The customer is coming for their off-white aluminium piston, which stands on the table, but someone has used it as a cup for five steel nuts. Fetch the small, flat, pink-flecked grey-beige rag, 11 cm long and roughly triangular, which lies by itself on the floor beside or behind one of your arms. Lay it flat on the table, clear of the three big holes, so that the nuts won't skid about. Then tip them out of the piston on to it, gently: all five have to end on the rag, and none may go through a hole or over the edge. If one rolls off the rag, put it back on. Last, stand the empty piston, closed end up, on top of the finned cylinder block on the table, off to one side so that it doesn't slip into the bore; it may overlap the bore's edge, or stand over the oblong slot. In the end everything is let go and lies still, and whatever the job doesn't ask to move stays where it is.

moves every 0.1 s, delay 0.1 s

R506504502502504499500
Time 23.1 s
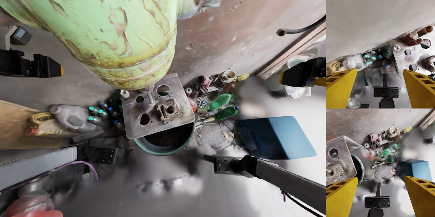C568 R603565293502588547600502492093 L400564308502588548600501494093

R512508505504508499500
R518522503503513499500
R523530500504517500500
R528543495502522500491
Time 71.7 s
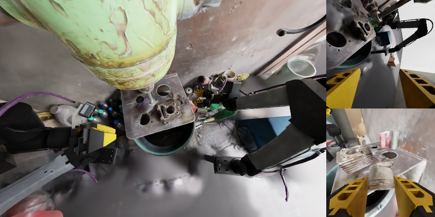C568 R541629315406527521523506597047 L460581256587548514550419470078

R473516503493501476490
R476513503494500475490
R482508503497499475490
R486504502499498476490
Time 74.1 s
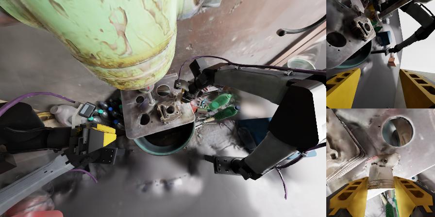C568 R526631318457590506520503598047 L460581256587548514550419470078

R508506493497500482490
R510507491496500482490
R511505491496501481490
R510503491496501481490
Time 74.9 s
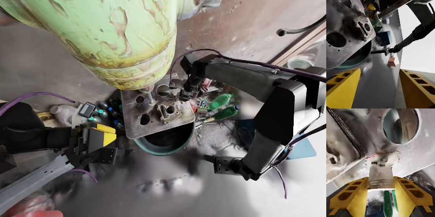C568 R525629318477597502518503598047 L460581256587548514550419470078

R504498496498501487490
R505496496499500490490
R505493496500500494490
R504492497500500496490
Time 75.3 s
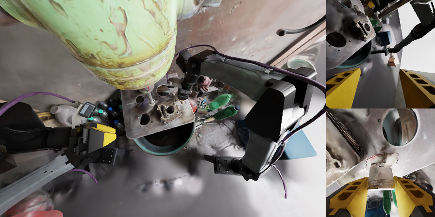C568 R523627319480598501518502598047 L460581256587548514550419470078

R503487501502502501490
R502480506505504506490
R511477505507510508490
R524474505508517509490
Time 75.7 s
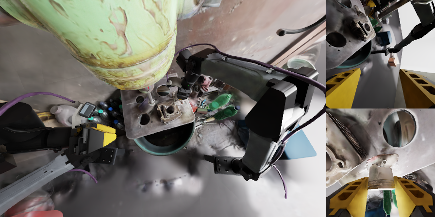C568 R523626319477597501519504598047 L460581256587548514550419470078

R532473501507519507490
R531474502507519506490
R522482498505513503490
R516491493502509500490
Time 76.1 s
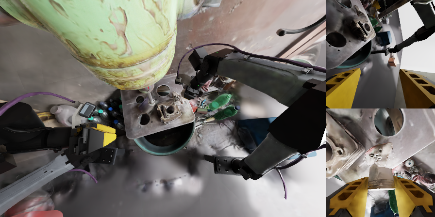C568 R534622318473596507535503593047 L460581256587548514550419470078

R509493494502505499490
R506492496503504499490
R504489499504503499490
R504488500505503500490
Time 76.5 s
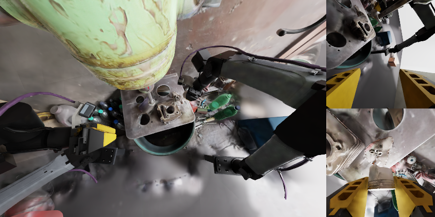C568 R535623316474596505538505592047 L460581256587548514550419470078

R504488501505502500490
R504487501505502499490
R503488502504502499490
R503493502503502499490
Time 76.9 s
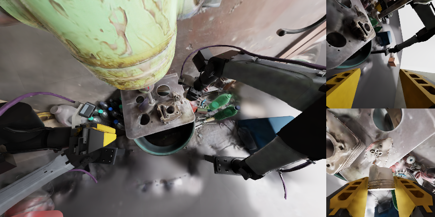C568 R535620316473596508539503592047 L460581256587548514550419470078

R503499501
R503503500
R502503500
R501502501
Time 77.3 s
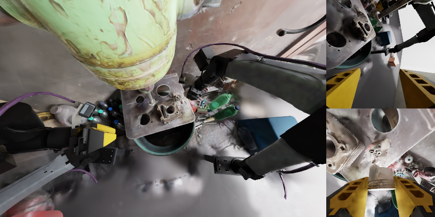C568 R536620316474596510540502592047 L460581256587548514550419470078

hold
hold
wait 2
R501498498499507497490
R502495496498514495490
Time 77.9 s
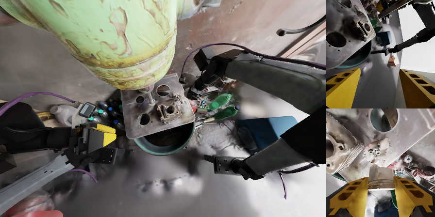C568 R536620317475596510541501591047 L460581256587548514550419470078

R501495491496525492490
R498494485494532491490
R492489478492540490490
R491485475491546490490
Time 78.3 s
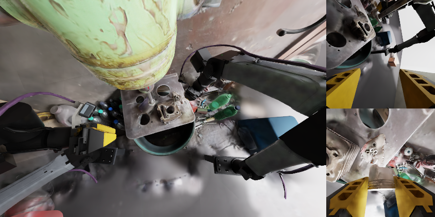C568 R535620314485598512564501577047 L460581256587548514550419470078

R489480475491549490490
R488481473490551490490
R486485470486551492490
R484493467481550493490
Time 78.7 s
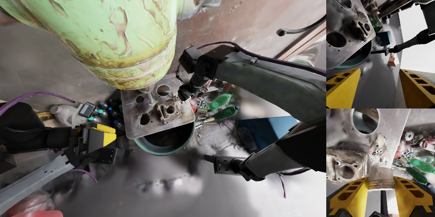C568 R527611308491599512591503542047 L460581256587548514550419470078

R482502467477550494490
R479506466474549496490
R474506468472548500490
R470505469471547503490
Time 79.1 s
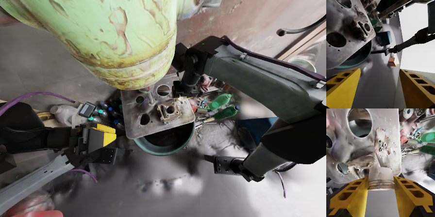C568 R519608303491600500599509496047 L460581256587548514550419470078

R467506475470546507490
R465508478469544510490
R466507480469542512490
R467504482470540513490
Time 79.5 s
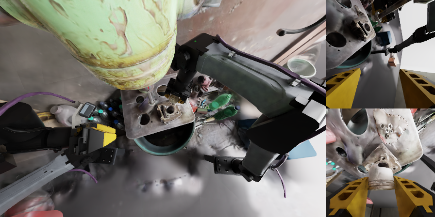C568 R509608299475596486587515453047 L460581256587548514550419470078

R472506485474535511490
R479510485476531508490
R487508487480525505490
R491502489485520504490
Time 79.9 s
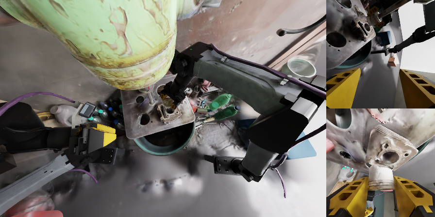C568 R503612295462589476566508426047 L460581256587548514550419470078

R497497490489514502490
R502496490492509499490
R502495492494505499490
R502496493495503500490
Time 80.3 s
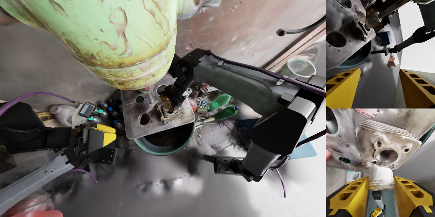C568 R502613294460588475558503418047 L460581256587548514550419470078

R502495493496502500490
R502496493496501501490
R502495493496501501490
R502495494497500501490
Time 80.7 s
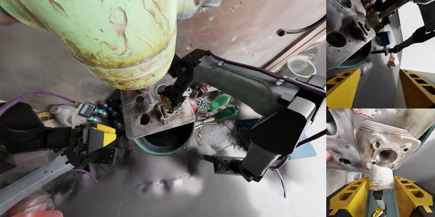C568 R503614294460588475557502418047 L460581256587548514550419470078

R501494494497500501490
R501495495
R502498495
R503499496
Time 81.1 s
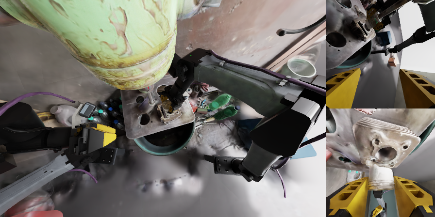C568 R502612293458587474557502418047 L460581256587548514550419470078

R503500497
R502500498
hold
hold
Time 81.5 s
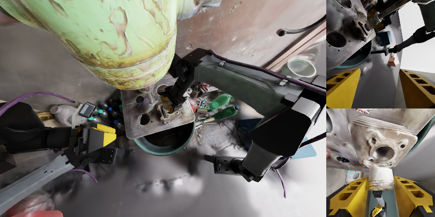C568 R503612292459587472557500418047 L460581256587548514550419470078

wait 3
R495504500501498501490
R491509498502496502490
R489514496502495502490
R487518495502494502490
R489520497502495502490
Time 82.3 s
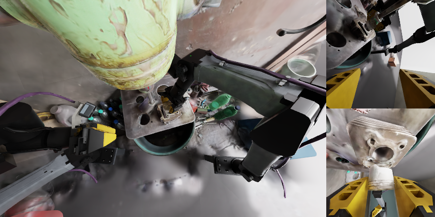C568 R503613292459587472557500418047 L460581256587548514550419470078

R489520498502496502490
R492521498501497501490
R492519499501497501490
R492517499501497501490
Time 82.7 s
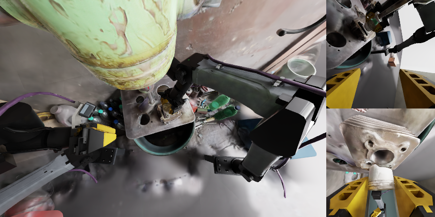C568 R502616291459587471557500418047 L460581256587548514550419470078

R492516499501497501490
R493515498
R494514497
R494513497
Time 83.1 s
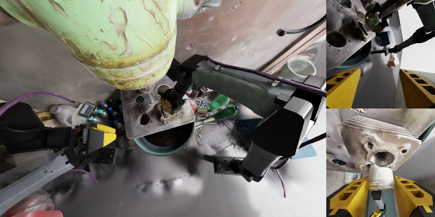C568 R503617291459587471557500418047 L460581256587548514550419470078

R493511498
R492510499501497501490
R492509499501497501490
R492509499501497501490
R493509499
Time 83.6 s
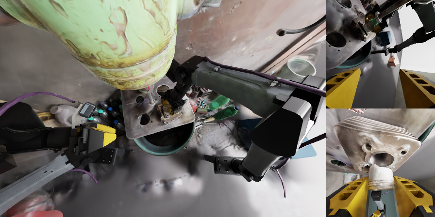C568 R502617291459587471558500418047 L460581256587548514550419470078

R495509500
R497509500
R500509500
R500507500
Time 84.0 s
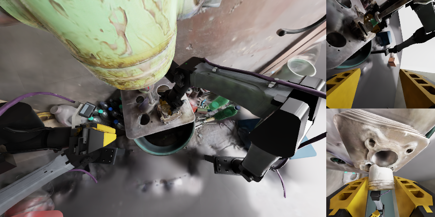C568 R501619291459587472559502420047 L460581256587548514550419470078

R501504500
hold
hold
hold
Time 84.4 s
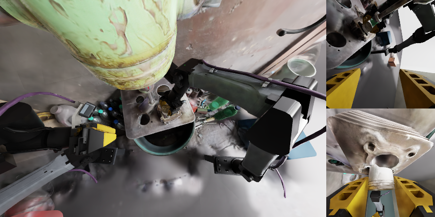C568 R501620291460587471560501420047 L460581256587548514550419470078

R500499500500500500525
R500499500500500500525
R501500500500500500519
R501500500
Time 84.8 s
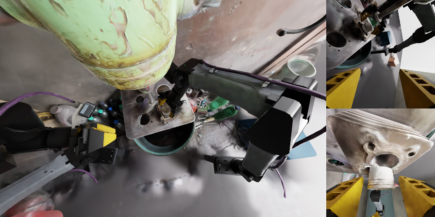C568 R501620291459587471560501420071 L460581256587548514550419470078

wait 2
R508493497498500498500
R515487494496499496500
R522478497494499495500
R526469500494499495500
R529467511496500497500
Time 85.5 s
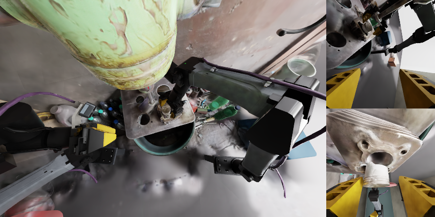C568 R503615290462587468562498421071 L460581256587548514550419470078

R532471516497501498500
R529479517498501498500
R525486517499500499500
R516492512499500499500
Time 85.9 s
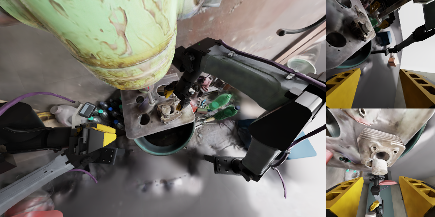C568 R510607298460587470560501420071 L460581256587548514550419470078

R510494509500500500500
R507495504
R506496502
R506497501
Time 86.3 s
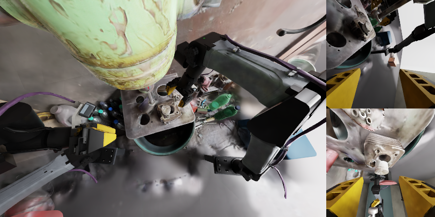C568 R511607300459587471561503421071 L460581256587548514550419470078

R506497501
R506497501
R506497501
R505498501
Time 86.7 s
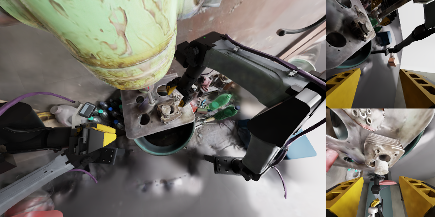C568 R512606300459587471561502421071 L460581256587548514550419470078

R504499500
R502501499
hold
hold
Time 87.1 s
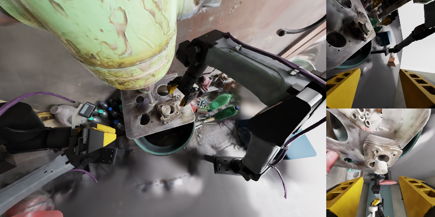C568 R513606300459586470560501420071 L460581256587548514550419470078

hold
hold
hold
hold
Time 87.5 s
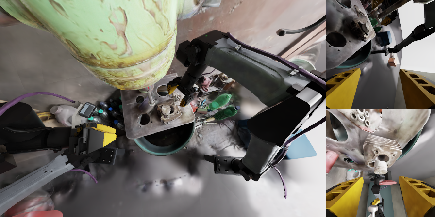C568 R513606300459586470560501420071 L460581256587548514550419470078

hold
hold
hold
hold
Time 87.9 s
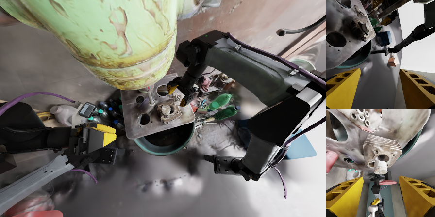C568 R513606300459586470560501420071 L460581256587548514550419470078

hold
hold
hold
hold
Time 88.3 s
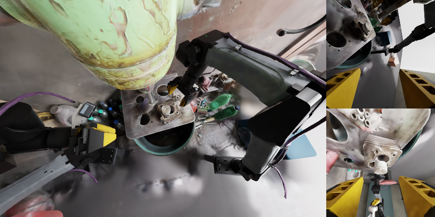C568 R513606300459586470560501420071 L460581256587548514550419470078

done
